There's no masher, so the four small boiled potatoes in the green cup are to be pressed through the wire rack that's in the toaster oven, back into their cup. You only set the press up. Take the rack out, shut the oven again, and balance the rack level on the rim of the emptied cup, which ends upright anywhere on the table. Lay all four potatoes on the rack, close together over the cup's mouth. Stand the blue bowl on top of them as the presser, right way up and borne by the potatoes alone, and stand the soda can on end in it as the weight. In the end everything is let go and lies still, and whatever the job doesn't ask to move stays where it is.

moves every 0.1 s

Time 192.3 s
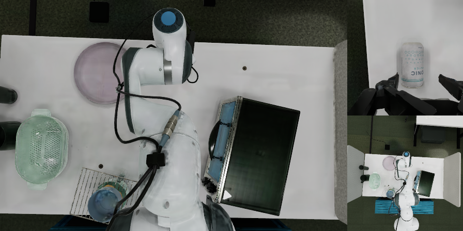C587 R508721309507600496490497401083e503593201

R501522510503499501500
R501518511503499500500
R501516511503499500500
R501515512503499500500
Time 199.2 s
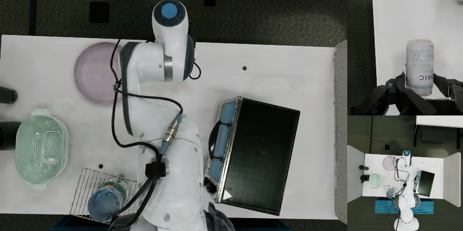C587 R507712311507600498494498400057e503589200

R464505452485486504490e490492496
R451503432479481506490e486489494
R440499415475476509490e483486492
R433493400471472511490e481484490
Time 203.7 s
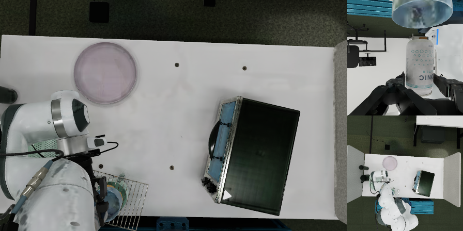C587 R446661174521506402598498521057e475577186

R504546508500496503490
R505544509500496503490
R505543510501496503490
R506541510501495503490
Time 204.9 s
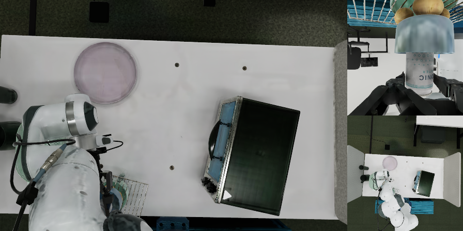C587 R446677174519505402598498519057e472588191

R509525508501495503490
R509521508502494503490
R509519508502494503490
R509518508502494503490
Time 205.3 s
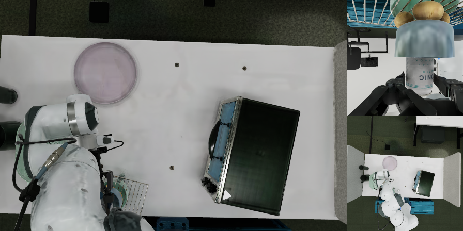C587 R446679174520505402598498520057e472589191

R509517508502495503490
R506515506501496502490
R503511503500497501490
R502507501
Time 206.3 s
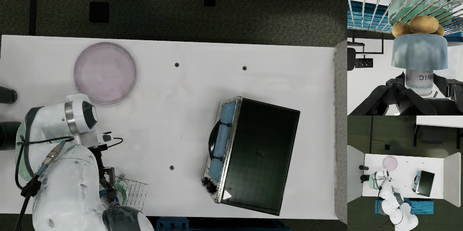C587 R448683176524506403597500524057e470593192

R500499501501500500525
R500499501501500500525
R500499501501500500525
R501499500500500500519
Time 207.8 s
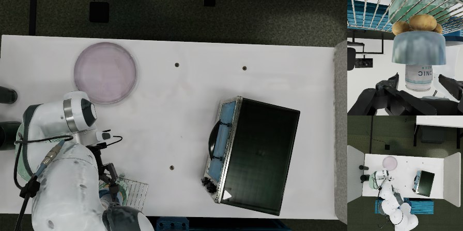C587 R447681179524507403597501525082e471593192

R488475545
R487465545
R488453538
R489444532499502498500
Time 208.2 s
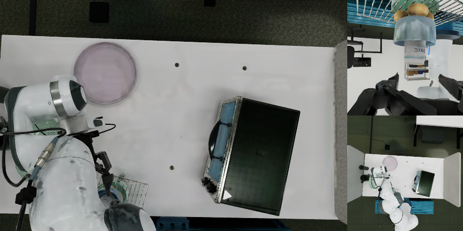C587 R446668189527507404596501527082e471595193

R490460522499503498500
R490478513500504498500
R490491506499505499500
R491497502498505499500
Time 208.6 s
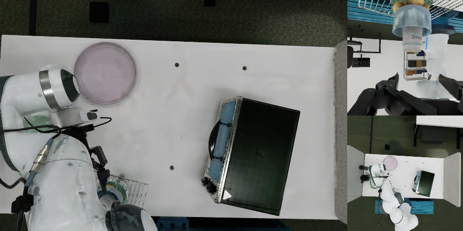C587 R445661194528509404596501528082e471594193

R491497501498505499500
R491497501498505499500
R493498502498504499500
R496499502498502499500
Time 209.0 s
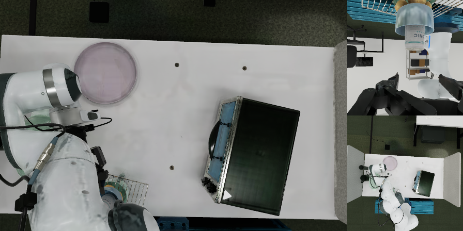C587 R444660194524507403597500524082e472594194

R497501502
R498502501
R498503501
R499502501
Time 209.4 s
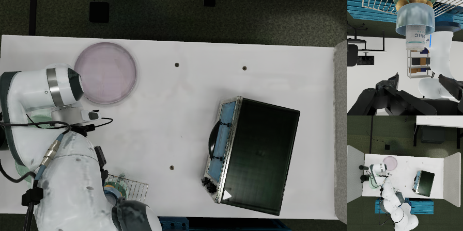C587 R443660194524506403597500524082e473596195

hold
hold
hold
hold
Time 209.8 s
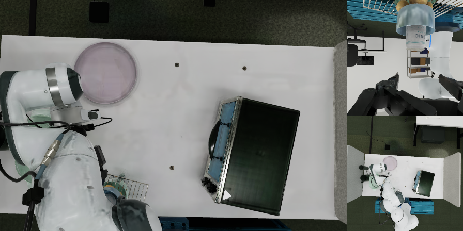C587 R443660194524506403597500524082e473596195

hold
hold
hold
hold
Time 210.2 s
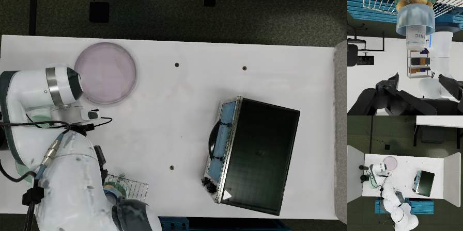C587 R443660194524506403597500524082e473596195

hold
hold
hold
hold
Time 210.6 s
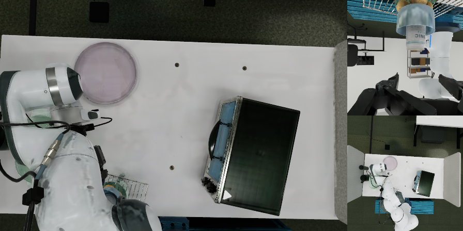C587 R443660194524506403597500524082e473596195

hold
hold
hold
hold
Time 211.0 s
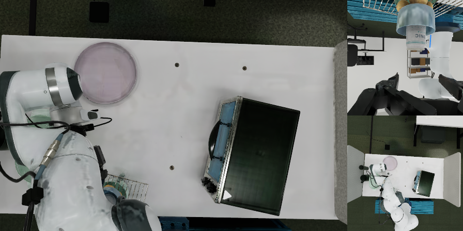C587 R443660194524506403597500524082e473596195

done
